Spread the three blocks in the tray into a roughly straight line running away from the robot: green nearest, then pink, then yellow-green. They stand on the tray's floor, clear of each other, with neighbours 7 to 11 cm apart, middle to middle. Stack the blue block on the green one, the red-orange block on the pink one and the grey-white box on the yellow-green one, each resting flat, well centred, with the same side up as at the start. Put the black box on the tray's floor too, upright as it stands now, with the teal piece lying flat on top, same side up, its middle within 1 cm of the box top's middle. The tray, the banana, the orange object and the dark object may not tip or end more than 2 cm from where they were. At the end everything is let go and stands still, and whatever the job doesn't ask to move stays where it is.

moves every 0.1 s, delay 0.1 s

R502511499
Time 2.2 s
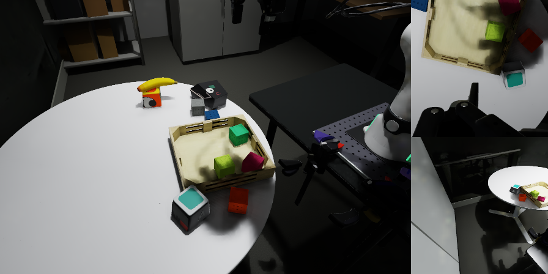C544 R522555386495599490551494414087e649486402

R503522499
R504532498500504500500
R505534498500508500500
R504520499501505500500
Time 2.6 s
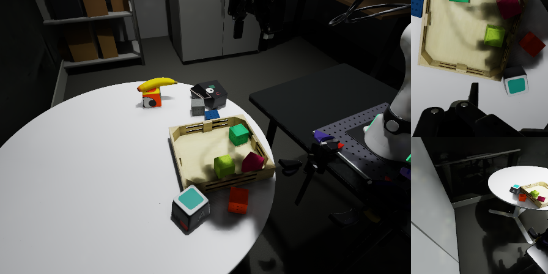C544 R523565385496599490547493412087e649486402

R503520500501507500500
R504525500500511499500
R503524499500507499500
R502524498501508500478
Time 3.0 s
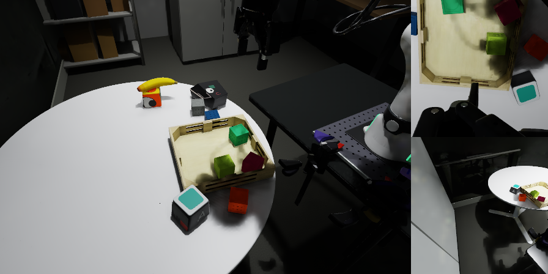C544 R525576385496600491536493407087e649486401

R503525499501513499478
R503523499501508499481
R501524499501509499491
R503525499501514499500
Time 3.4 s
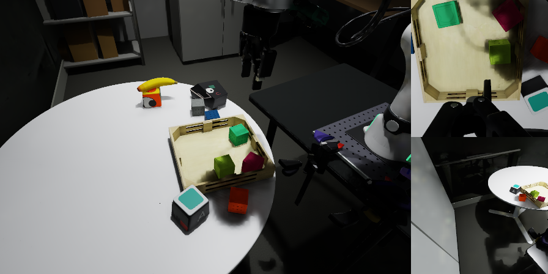C544 R526586384497600493522493403065e646486400

R503522499501509499500
R502524499501510500500
R503525500501515499500
R503521498501509499500
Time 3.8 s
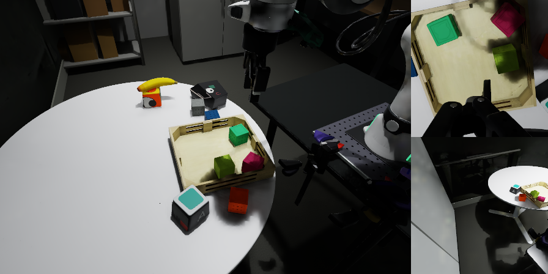C544 R528596384498600494503494400065e643487398

R501523498501510500500
R503524500501515499500
R503521499501509499500
R501523498501509500500
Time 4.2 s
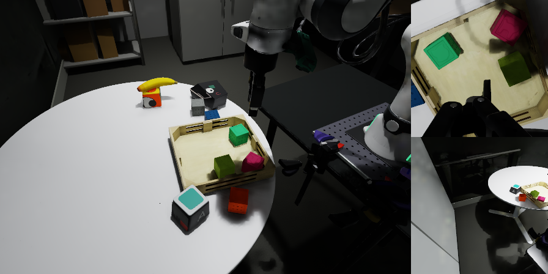C544 R530606383499600496486496401065e638487397

R503524499501515500500
R503522499501509500500
R501524498501508500500
R503525499501514499500
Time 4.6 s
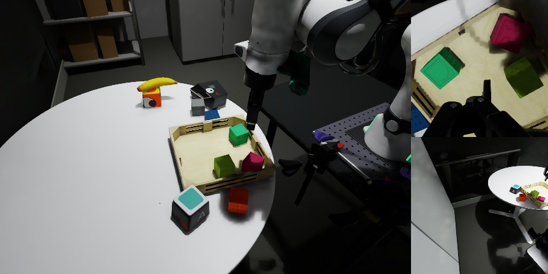C544 R531616383499600497471497404065e633488394

R503522499501509499500
R501525498501508500500
R503526498501512500500
R503522499501508500500
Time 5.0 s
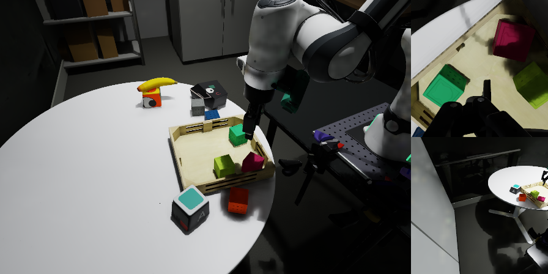C544 R533626383500600499455499411065e627490392

R501522497500506501500
R502518498500507500500
R503522499501506500500
R500514498501503500500
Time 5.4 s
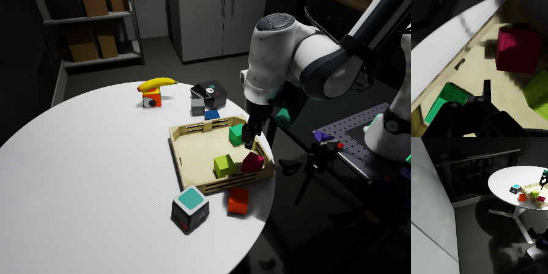C544 R534636382500600500446500416065e621492390

R500508498
R501508500500502500500
R502512500
R500511499
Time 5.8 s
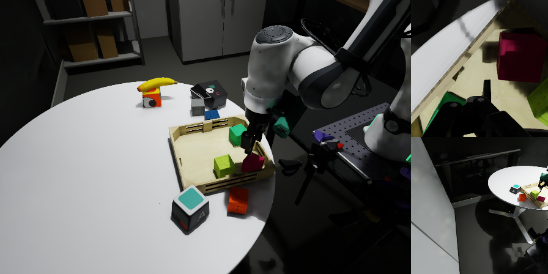C544 R535640382501600500443501418065e617494388

R500507499
R500506498500501500500
R501507499
R500508498
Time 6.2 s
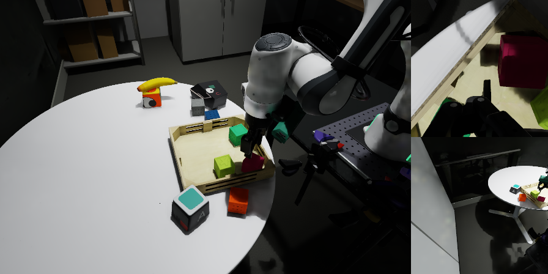C544 R535644382501600501443501418065e615495387

R500505499
R500502499
hold
hold
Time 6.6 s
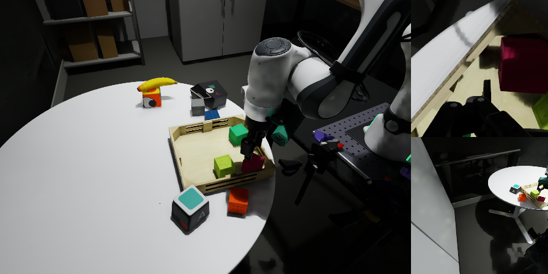C544 R535646382501600501442501418065e613496387

hold
R500507496499502500506
R500513493499504500506
R499512495500503500506
R498510498
R498508501
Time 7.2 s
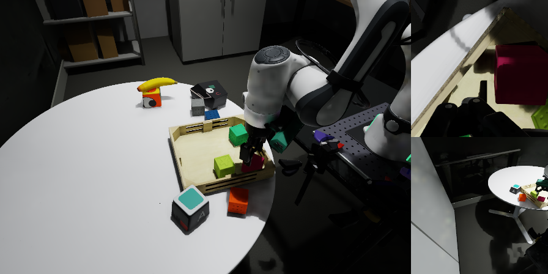C544 R536650380501600500439500420071e610498385

R499511501
R499511500
R499507500500501501500
R499505500
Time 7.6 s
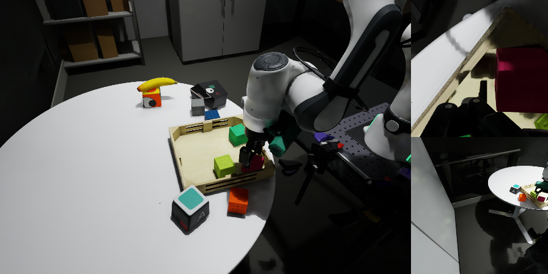C544 R536653380500600500439500421071e608499384

R499507501
R499507500
R499505500500500500460
R499502500500500500460
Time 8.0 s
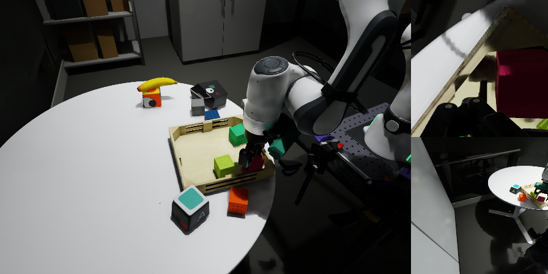C544 R535656380500600500439500421070e606500383

R499501500500500500460
R499501500500500500460
R499501500500500500460
R500501500500500500460
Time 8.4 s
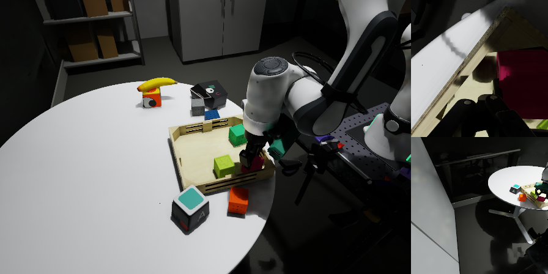C544 R535656380500600500439500421047e606500383

R500501501500500500460
R500502501500500499460
hold
hold
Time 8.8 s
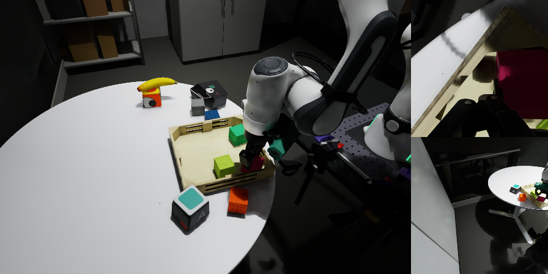C544 R535656380500600500439500421047e606500383

hold
hold
R500494501
R500487501
R499474502
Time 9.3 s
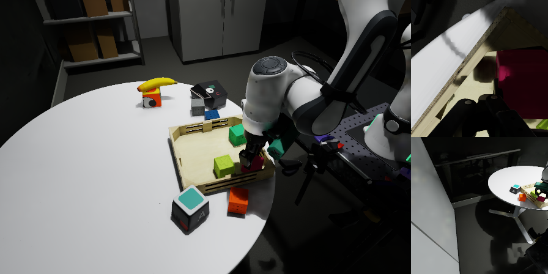C544 R535655380500600500438500421047e607500384

R499466503
R496466507500504500490
R492470511500508500490
R486480517501510500490
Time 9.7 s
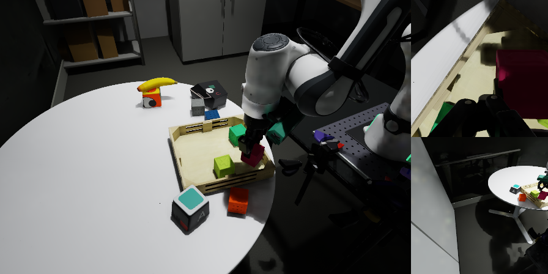C544 R533642382500600499435500424047e614495387

R482485520501511500490
R479494524501513500490
R477500526500516499490
R485502515500510499490
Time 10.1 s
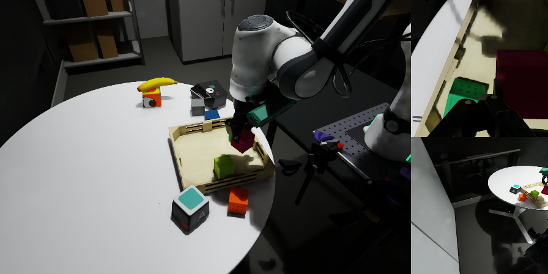C544 R526637391500600500422500438047e614495389

R484501514500509500490
R482500518500514500490
R475502528500516500490
R474505527500516499490
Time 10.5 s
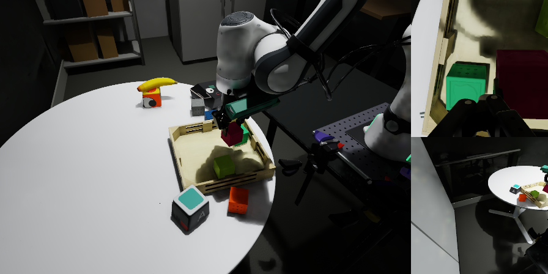C544 R518639399500600500411500454047e608499389

R485503513500510500490
R488508511500507500490
R487512514500509500490
R487511513500507500490
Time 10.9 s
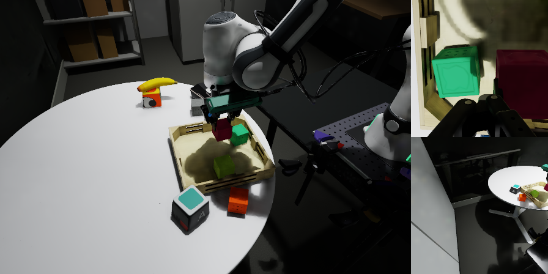C544 R512642406500600500405500469047e601503389

R491513507500503500490
R497512500500502500490
R495515504500503500490
R495511504
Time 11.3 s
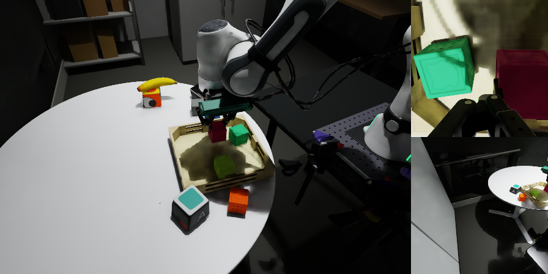C544 R509648409500600500403500475047e595508389

R497507501
R499505499
R499508500
R499507501
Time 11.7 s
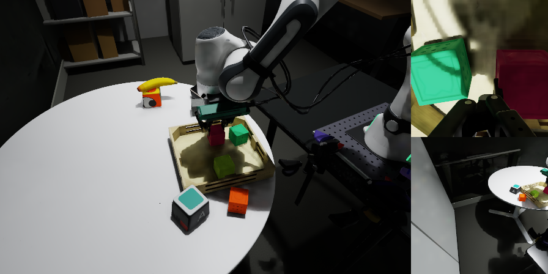C544 R508652410501600500403501476047e592511389

R498504500
R498503499
R499505499
R499505500
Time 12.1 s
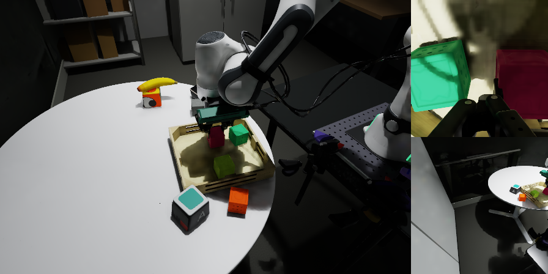C544 R508655410501600500403501476047e591512389

R499502501
R498499500
hold
hold
R499499500500500501518
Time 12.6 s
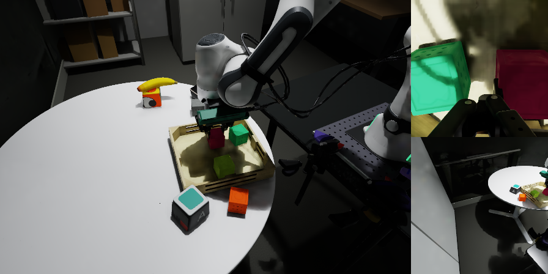C544 R508656410501600500403501476047e590513389

R499499500500500501518
R499499500500500500518
R500499500500500500512
hold
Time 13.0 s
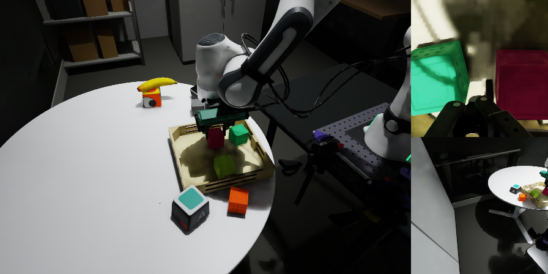C544 R508656410500600500403500476063e591513389

hold
hold
R501490500
R501481500
R503477494
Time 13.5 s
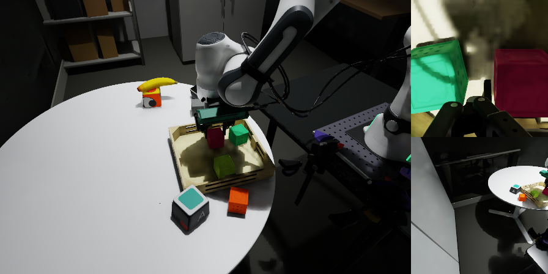C544 R507654410499600500403499476065e591512389

R505481488
R506491476501499499507
R508495469501498499507
R508495469501498500506
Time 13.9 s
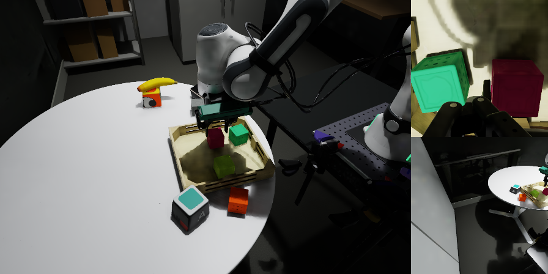C544 R509648403500600500403500475069e596508387

R508495471500498500500
R507496472500498500500
R506498472500498500500
R504498482
